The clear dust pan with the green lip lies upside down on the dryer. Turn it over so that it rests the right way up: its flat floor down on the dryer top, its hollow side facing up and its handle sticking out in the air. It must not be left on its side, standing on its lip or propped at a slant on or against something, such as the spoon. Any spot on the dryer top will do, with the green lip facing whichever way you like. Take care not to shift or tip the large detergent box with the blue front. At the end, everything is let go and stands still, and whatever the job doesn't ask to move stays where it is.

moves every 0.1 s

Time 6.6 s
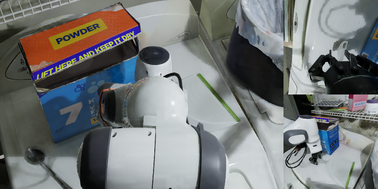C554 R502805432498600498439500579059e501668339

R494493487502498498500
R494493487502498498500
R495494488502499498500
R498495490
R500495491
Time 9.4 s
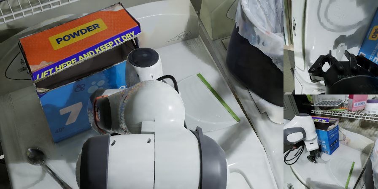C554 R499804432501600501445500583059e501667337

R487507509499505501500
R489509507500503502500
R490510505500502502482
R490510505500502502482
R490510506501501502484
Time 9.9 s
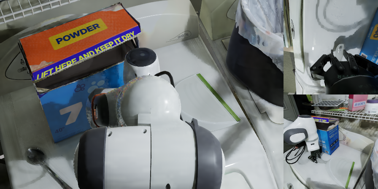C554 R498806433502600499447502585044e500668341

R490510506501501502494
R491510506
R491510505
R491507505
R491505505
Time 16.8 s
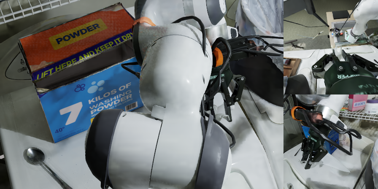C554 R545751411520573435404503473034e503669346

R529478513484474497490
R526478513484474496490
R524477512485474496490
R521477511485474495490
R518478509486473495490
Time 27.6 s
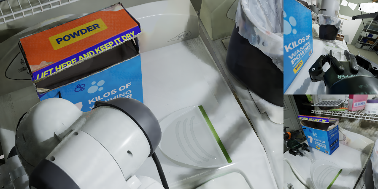C554 R493781418588517544546481414057e481670344

hold
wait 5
R493490496497500507531
R486480493493500515531
R483466493491500521528
R483453493491499524519
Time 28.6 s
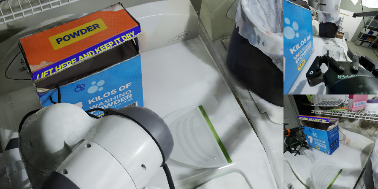C554 R489776417587528541546480414082e487668336

R488445494492499524510
R492444494493498523500
R497463495495498518500
R498482496496498512500
R498498497497498507500
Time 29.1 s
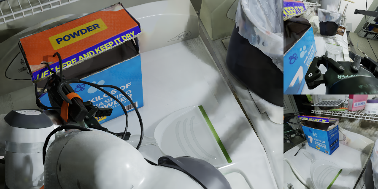C554 R487758416580546538550484415087e505668316

R498509498498498504500
R498512499498498503500
R498511499498498503500
R498507500
R498503500
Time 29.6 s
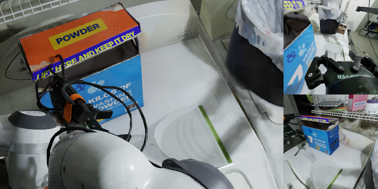C554 R487761416578549538551484416087e506668315

R498500500
R498499499
hold
hold
hold
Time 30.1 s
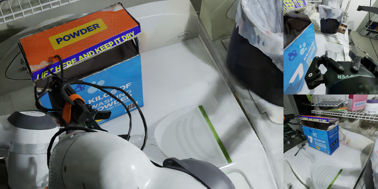C554 R486761416578550539552484416087e507668315

hold
hold
hold
hold
hold
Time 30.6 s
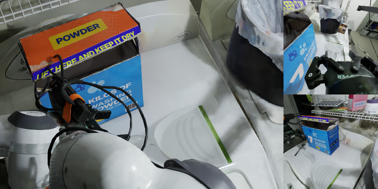C554 R486761415577550539552484416087e507668315

hold
hold
hold
hold
hold
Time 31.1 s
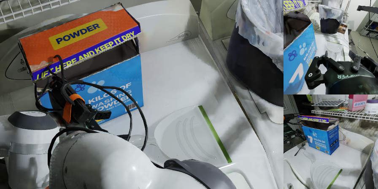C554 R486761415578550539552484416087e507668315

hold
hold
hold
hold
hold
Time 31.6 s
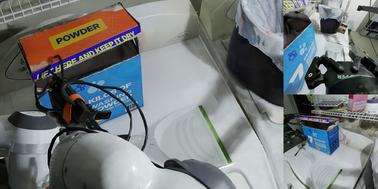C554 R486761415578550539552484416087e507668315

done
